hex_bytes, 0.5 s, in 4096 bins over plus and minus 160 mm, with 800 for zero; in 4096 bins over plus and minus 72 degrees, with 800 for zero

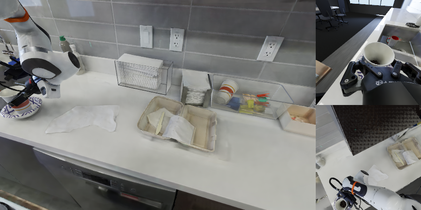R -614 416 548, -86 50 -10, -11 0 99, 88. Camera 667, 2 62 78, 100 -3 0

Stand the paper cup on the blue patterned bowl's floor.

829801533800800800011
